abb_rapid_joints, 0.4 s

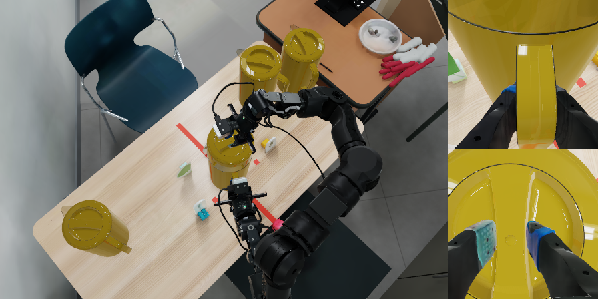R joints 75 33 -64 91 81 17 -79, 335 -20 312, 16 44 -88, 94 -34 0, 20. L joints 22 -22 21 122 -8 -5 27, 259 28 210, 76 -49 -42, -55 -83 -2, 7. Camera 24 312 1415, 26 -26 -93, -71 -71 0
T_ROB_R: MoveAbsJ [75.4,32.8,-63.5,90.9,81.1,16.9,-78.9], vmax, fine, tool0;
T_ROB_R: g_MoveTo 20.4;
T_ROB_L: MoveAbsJ [22.1,-21.9,20.9,121.7,-8.0,-4.5,27.1], vmax, fine, tool0;
T_ROB_L: g_MoveTo 6.6;

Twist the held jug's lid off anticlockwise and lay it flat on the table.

T_ROB_R: MoveAbsJ [71.0,46.3,-60.0,97.1,81.4,11.9,-75.6], vmax, fine, tool0;
T_ROB_R: g_MoveTo 0.2;
T_ROB_L: g_MoveTo 0.0;
